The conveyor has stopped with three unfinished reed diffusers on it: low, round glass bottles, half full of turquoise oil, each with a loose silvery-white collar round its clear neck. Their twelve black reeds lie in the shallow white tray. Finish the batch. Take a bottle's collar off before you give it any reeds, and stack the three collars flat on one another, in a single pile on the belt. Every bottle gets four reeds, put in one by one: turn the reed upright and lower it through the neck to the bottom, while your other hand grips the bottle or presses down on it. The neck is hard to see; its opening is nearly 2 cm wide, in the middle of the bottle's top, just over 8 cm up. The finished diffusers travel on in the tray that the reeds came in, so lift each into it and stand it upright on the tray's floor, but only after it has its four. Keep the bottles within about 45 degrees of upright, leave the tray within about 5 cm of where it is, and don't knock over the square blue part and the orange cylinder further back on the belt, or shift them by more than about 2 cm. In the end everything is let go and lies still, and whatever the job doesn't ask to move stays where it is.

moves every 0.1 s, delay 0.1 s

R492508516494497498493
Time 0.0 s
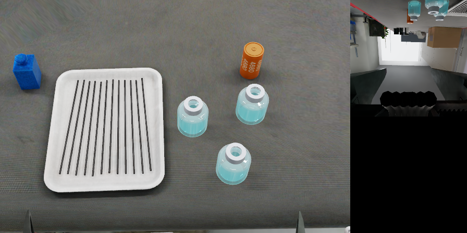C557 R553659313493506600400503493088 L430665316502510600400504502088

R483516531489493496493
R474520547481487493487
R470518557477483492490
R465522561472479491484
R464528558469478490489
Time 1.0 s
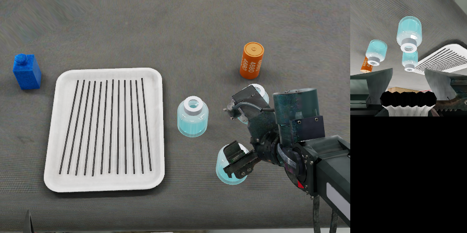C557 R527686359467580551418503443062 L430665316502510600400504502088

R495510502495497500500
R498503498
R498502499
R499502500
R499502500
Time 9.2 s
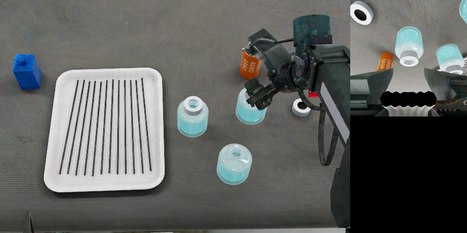C557 R542693396466582546420501440061 L430665316502510600400504502088

hold
R497511503
R495522505
R495524505
R498521502
R500512501
R500508501
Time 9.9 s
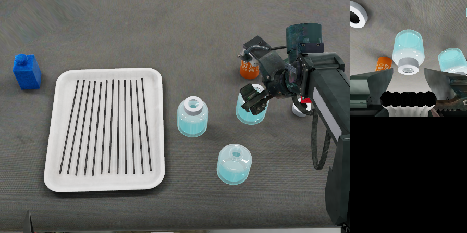C557 R540700397466582546420501440061 L430665316502510600400504502088

R500506500500500501467
R501505499499500501467
R500504499499500500479
R500504499499500500489
R500504499499500500489
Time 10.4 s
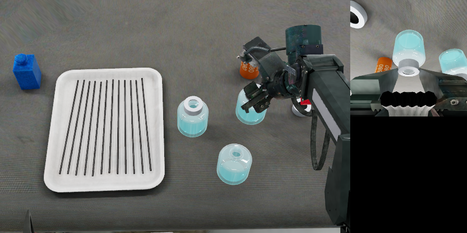C557 R540700398466582547420501440039 L430665316502510600400504502088

R501504499499500500489
R501498499
R500492499
R500485498
R501478499
R500470499
R500464500
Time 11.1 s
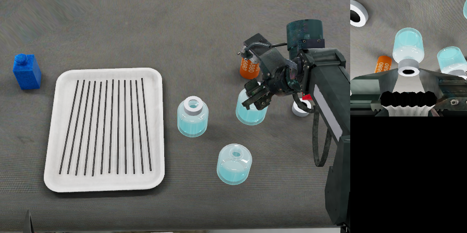C557 R540695397466582545420500440039 L430665316502510600400504502088

R524486501501504500490
R548511502500508500490
R568531503500512500490
R573538505501513500490
R550538505502509500490
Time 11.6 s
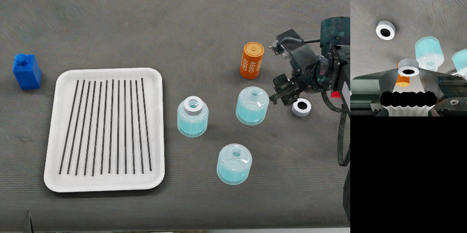C557 R563700398473583549412500452039 L430665316502510600400504502088

R531537505502506500490
R511520505502502500490
R500505504
R497495504
R498495503
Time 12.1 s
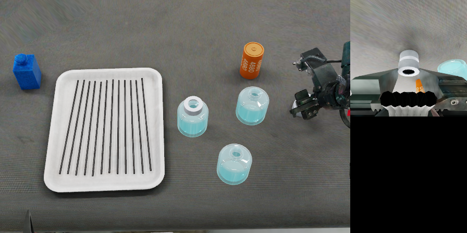C557 R571711399476583551410500457039 L430665316502510600400504502088

R498495502
R499495502
R499496502
R499497501
R499498500
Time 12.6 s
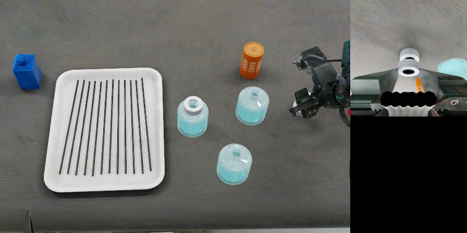C557 R571710399476582551410501457039 L430665316502510600400504502088

hold
hold
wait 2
R500504501
R500508501
R500509501
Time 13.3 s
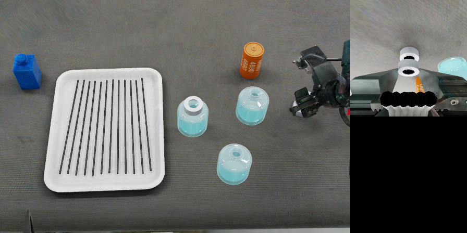C557 R571710400476582552410501456039 L430665316502510600400504502088

R500510500
R500508499499500500523
R500506499500500500523
R500504499500500500516
R500503500
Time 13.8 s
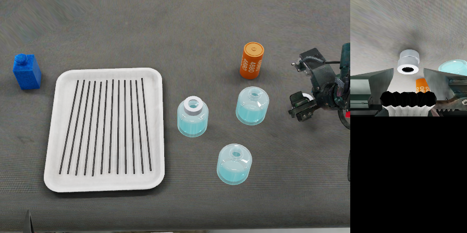C557 R570712399476582552410501456061 L430665316502510600400504502088

hold
hold
R500502500
R500491499
R500480499
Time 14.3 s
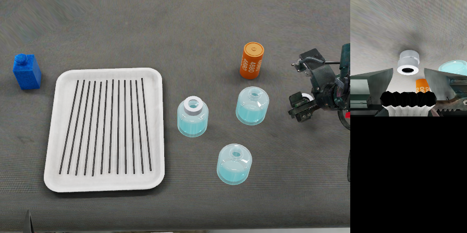C557 R570712399475582552410501456061 L430665316502510600400504502088

R494456495499498500500
R489435493500497500500
R466442480501494500500
R446460467500492500500
R432480463498491500500
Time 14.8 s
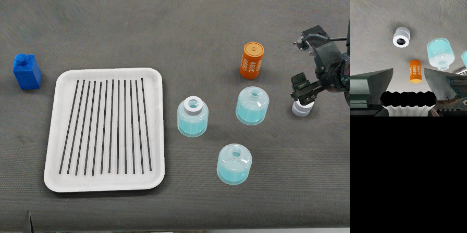C557 R560689392472582551413501451061 L430665316502510600400504502088

R427487468499492500500
R426486484501493500500
R428485499501495499500
R427491510501495499500
R428499514500495499500
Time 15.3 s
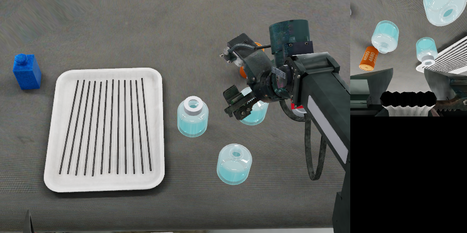C557 R522682386464581547422501438061 L430665316502510600400504502088

R453523510499497499500
R476539505
R497528505
R502510504
R502497504
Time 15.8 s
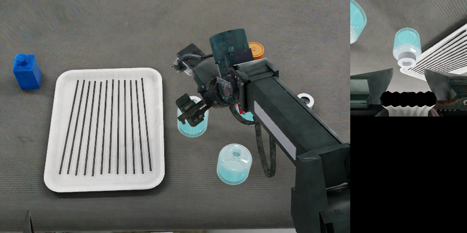C557 R508693387462582543424499435061 L430665316502510600400504502088

R502497503
R502498502
R502498501
R502498501
R501498501
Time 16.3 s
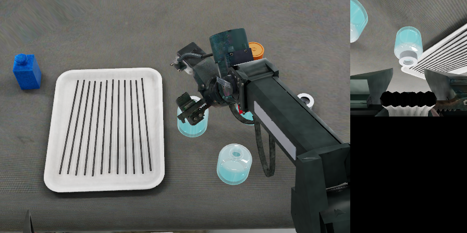C557 R508693388463582544423501436061 L430665316502510600400504502088

hold
hold
R498510503
R496521506
R496523505
R498520502
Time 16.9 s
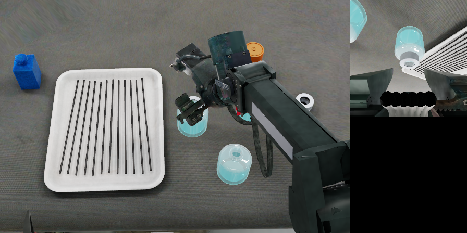C557 R507698389463582545423501436061 L430665316502510600400504502088

R499511501
R499508500
R500506499499499500467
R500505499499499500467
R500505499499499500479
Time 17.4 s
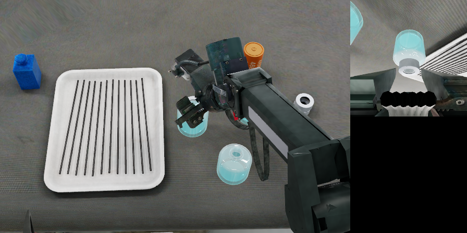C557 R507700390463581545423501436039 L430665316502510600400504502088

R500504500499499500489
R500504499499499500489
R500504498499499500489
R500498498
R500493498
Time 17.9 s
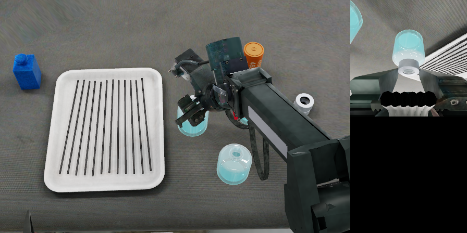C557 R507700390463581545424501435039 L430665316502510600400504502088

R500485498
R500477499
R500469500
R500464501
R524473495501502500490
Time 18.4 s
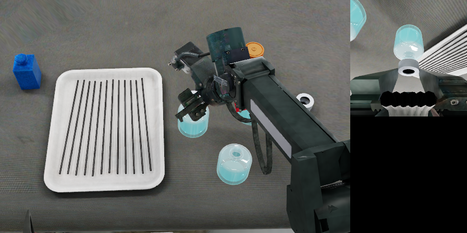C557 R507691390463582544424500435039 L430665316502510600400504502088

R548484488500504500490
R570493486501506500490
R576495488502507500490
R573494499503507500490
R571493509503507500490
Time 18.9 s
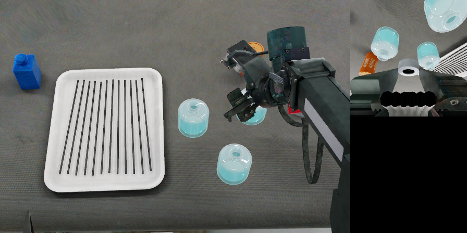C557 R538688385468583547417500444039 L430665316502510600400504502088

R569494522502507500490
R567496530501506500490
R557517529500506500490
R548536525499505501490
R525546515499503501490
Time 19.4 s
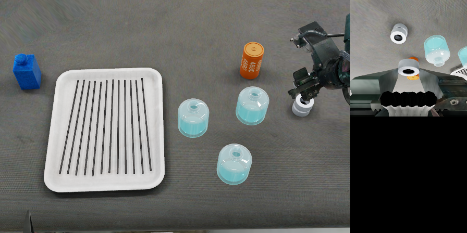C557 R569694398475582552411501455039 L430665316502510600400504502088

R508544506500502501490
R498521505
R497505506
R499496504
R500496503
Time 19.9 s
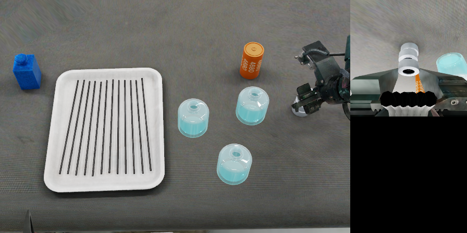C557 R571706399475582551410501456039 L430665316502510600400504502088

R499497502
R499497502
R499497501
R499497501
R499498501
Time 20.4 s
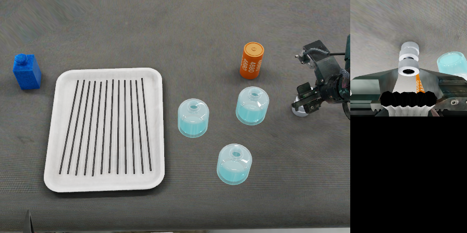C557 R571706399475582552410500457039 L430665316502510600400504502088

R499498500
R499498501
hold
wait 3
R500504499
R499508499
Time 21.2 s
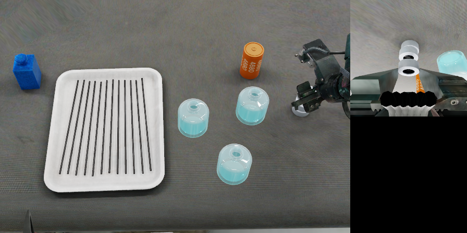C557 R571705400475582552410501457039 L430665316502510600400504502088

R499510499
R500509499
R500507499499500500523
R500506499499500500523
R500505499499500500516
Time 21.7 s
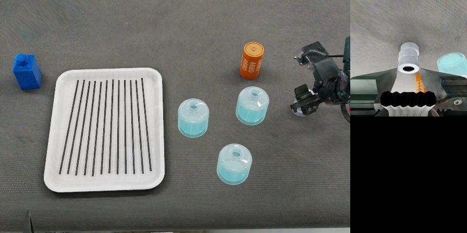C557 R570707400475581553410501457059 L430665316502510600400504502088

R500504499
R500504499
R501504499
R501503499
R500490499 L512508511496500500488
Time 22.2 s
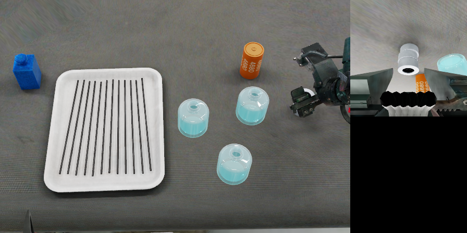C557 R570708400475582552410501456061 L430665316502510600400504502088

R500478499 L524516521492499500488
R496477478505496503508 L536520533487497500473
R491480458510492506508 L539518540486494499479
R487491443517487511514 L544517545483494498468
R485499439521485513511 L545521545480494498478
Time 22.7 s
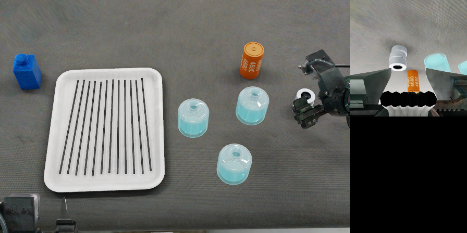C557 R567702384464575556413496450072 L447679331502538593400502501048

R472502442524483514514 L546527542475494499468
R460500448526481514510 L546533539472494500478
R445498457527481514505 L545536537472495500486
R439498463525483514500 L545538535472496501500
R447496473520487511500 L545539534473497501500
